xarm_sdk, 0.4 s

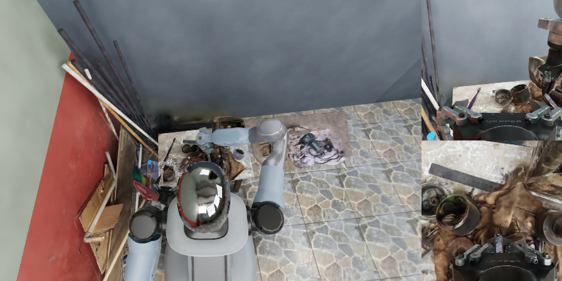R 471 0 54, 18 -3 -98, 21 -98 7, 11. L 292 206 160, 95 -15 -28, -15 -99 2, 103. Camera -121 -19 1339, 47 0 -88, -1 -100 -1
right.set_servo_cartesian([471.2, 0.4, 53.7, 176.1, -10.0, 12.9])
right.set_gripper_position(91)
left.set_servo_cartesian([292.3, 206.1, 160.1, 176.1, -73.7, -4.7])
left.set_gripper_position(850)

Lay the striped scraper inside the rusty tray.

right.set_servo_cartesian([470.5, 0.1, 60.1, 176.1, -9.8, 13.0])
right.set_gripper_position(0)
